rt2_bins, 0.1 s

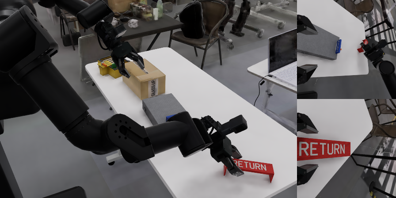R 593 -399 40, 58 -42 -70, -59 -81 0, 68. L 403 63 224, 34 -67 -66, -94 -24 -24, 67. Camera 39 -869 761, 34 75 -56, 91 -42 0

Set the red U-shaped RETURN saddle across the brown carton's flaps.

0 128 128 128 128 128 127 101 128 128 128 128 128 128 92
